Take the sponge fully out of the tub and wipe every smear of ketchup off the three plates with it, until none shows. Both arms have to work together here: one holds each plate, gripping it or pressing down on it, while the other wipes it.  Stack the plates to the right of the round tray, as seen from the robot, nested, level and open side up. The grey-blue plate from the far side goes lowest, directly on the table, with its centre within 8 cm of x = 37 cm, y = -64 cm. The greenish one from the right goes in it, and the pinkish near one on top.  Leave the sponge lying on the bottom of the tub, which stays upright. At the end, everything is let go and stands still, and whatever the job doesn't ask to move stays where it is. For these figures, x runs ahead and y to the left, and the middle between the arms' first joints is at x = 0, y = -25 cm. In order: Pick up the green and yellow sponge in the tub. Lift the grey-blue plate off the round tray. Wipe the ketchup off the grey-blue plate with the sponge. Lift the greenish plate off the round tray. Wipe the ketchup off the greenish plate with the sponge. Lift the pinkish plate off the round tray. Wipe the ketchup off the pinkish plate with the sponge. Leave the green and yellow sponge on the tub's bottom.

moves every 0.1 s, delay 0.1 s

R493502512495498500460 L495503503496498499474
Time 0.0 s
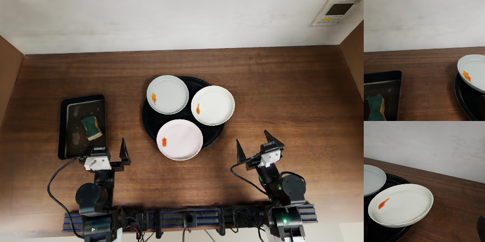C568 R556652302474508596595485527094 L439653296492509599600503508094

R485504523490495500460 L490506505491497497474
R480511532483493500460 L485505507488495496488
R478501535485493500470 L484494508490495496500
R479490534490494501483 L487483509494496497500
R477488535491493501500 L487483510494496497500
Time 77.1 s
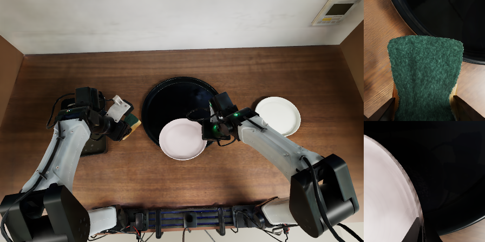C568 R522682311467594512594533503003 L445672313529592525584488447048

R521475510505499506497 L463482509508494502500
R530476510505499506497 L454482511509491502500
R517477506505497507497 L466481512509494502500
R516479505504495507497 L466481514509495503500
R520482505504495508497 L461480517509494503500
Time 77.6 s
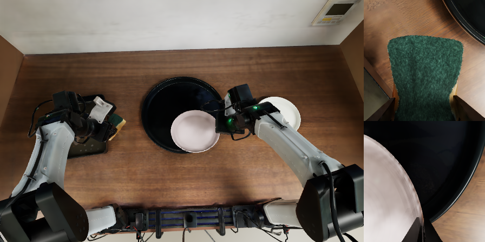C568 R534678316469594517595531501003 L431672313524592530590490458048

R527481509505496508497 L452479518510491503500
R516481507505496508497 L463480516509494503500
R514480507506495508497 L464480515509494503500
R518480509507495508497 L460481516509493503500
R526480512507496508497 L451481517509491504500
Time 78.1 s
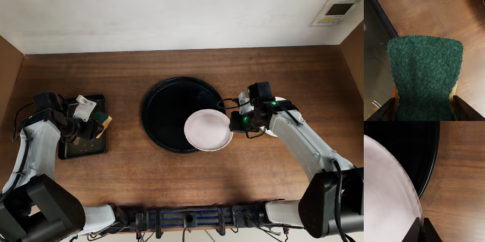C568 R548678318470594517595531501003 L418672315519592535595493469048

R515481510506496508497 L463481515509494503500
R515482511506495508497 L467490514509495503500
R519485511506495508497 L467499513508495503500
R528487513506496507497 L462507512507494503500
R515489510505496507497 L473502508505496502500
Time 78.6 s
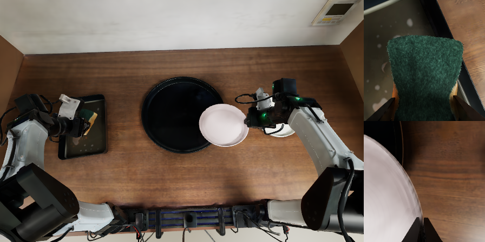C568 R562675322470593522595531502003 L404674318512591541598496480048

R515488510505495507497 L485508505505498501500
R519487511505496508497 L491515505505500502500
R529487515506497507497 L495527501503500500500
R516488512506497507497 L498521497
R515488512507496507497 L497513498
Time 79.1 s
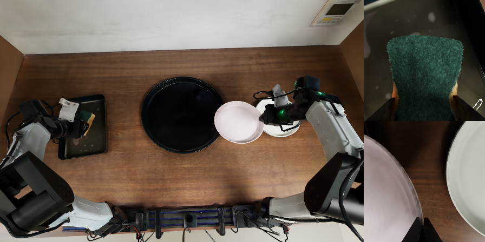C568 R576675324470593523595530502003 L399684320509590543598498483048

R520488513506496508497 L494508502504500501500
R529488516507497507497 L494512502504500501500
R518489513507497507497 L497508500
R516488512507497507497 L497507499
R520487514507497507497 L495506502
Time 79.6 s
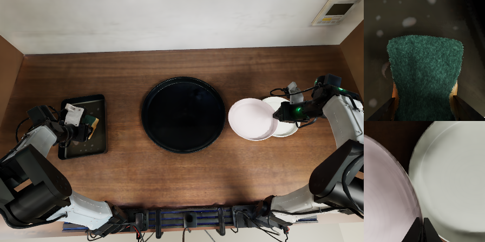C568 R589675327470592524595530503003 L400692319509590543599498483048

R530488517508498507497 L495510502
R518489513507498506497 L496507500
R517489513507497506497 L496503499
R521487515507498507497 L497502498
R531488518509498506497 L497501498
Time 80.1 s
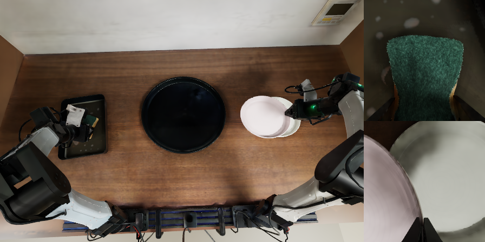C568 R602674330470592526595530504003 L399694320509589545599499483048

R520490513508499506497 L497501497
R519491513508498506497 L497501498
R521491515508498507497 L497501498
R530493519509499506497 L497501498
R525505515508499506497 L497501498
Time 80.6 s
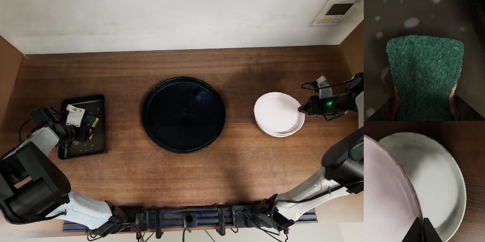C568 R616674334470591528595530505003 L399694320509589545599499483048

R514512513507499506497 L497501498
R503514511507498507497 L497501498
R498511511507499506497 L497500498
R495508509507499506497 L497500498
R492509506506500507497 L497500498
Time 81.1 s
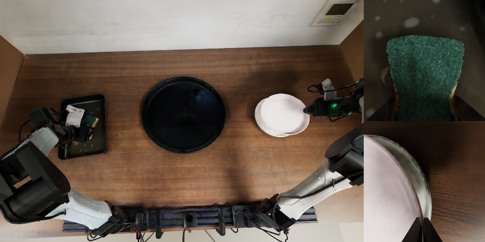C568 R624681336471591530596528506003 L399695320510588546598498482048

R489508502504500509497 L497500498
R488508501503500509497 L497500498
R489507502504500509497 L498500498
R489508503504500508497 L498500498
R489508503504500509497 L498500498
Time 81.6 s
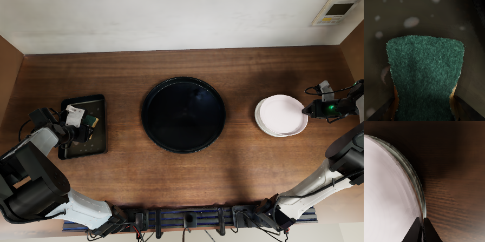C568 R624685337471591531596528507003 L399695320510588546598498482048

R489508502503500509497 L498500498
R489507502504500509497 L498500498
R489504503504501508497 L498500499
R489502502504501508497 L498500499
R490500501503501508497
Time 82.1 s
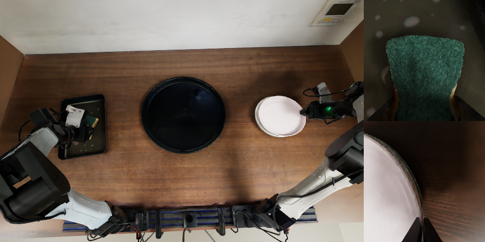C568 R624688337470590531595529508003 L399695320510588546598498482048

R490499501503501508497
R491499501503501508497
R491499501503501507497
R491499501503501508497
R491499501503501508497
R491499502503501507497
R491499501503501507497
R491499501503501508497
R491499501503501508497
R491499502503501507497
R491499501503501507497
R491499501503501508497
R491499501503501508497
R491499501503501507497
R491499502503501507497
R491499501503501508497
R491499501503501508497
R491499502503501507497
R491499502503501507497
R491499501503501508497
R491499501503501508497
R491499502503501507497
R487499502503501507497 L500499500500500500535
R484499503503501508497 L500499500500500500535
R484498503503501508497 L501498502501501499519
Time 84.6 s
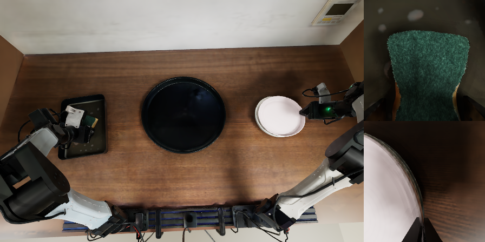C568 R624689337470590531595529508003 L398695319508589544599500483073

R486496503503501507497 L504498504
R488495503503501507497 L503483505
R488495503503501507497 L503468506
R488495503503501507497 L500467509504502500500
R491495502503501507517 L496454516508502503500
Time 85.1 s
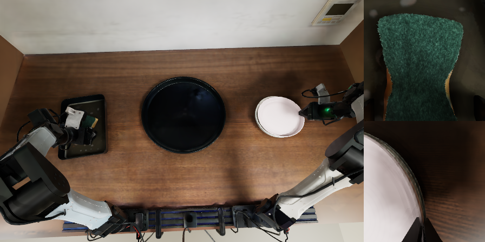C568 R623689336470590531595530508003 L399695316511592539599495484083

R493495502503501507517 L494443520509502503500
R495495502503501506512 L493433522510502503500
R494495504504500506500 L493444523511502504500
R494492504504500506500 L495445521511502504500
R494488504504501506500 L498444517509502502500
